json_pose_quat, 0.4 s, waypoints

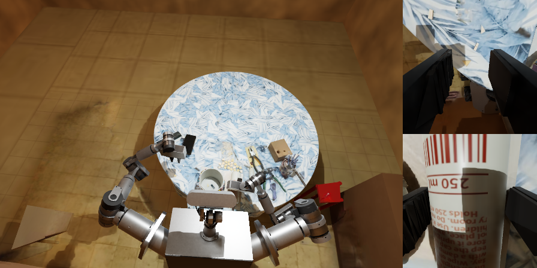R 269 -161 33, 21 11 -97, -11 -98 -13, 71. L 391 214 149, -1 -2 -100, -13 -99 2, 35. Camera -123 20 1351, 51 3 -86, 6 -100 -1
{"right": {"position": [0.269, -0.161, 0.033], "rotation": [0.061, -0.991, 0.063, -0.104], "gripper": 0.071}, "left": {"position": [0.391, 0.214, 0.149], "rotation": [0.011, 0.998, -0.065, -0.003], "gripper": 0.035}}

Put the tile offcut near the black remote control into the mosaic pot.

{"right": {"position": [0.274, -0.191, 0.098], "rotation": [0.065, -0.990, 0.063, -0.105], "gripper": 0.070}, "left": {"position": [0.437, 0.268, 0.077], "rotation": [0.007, 0.986, -0.169, -0.007], "gripper": 0.034}}
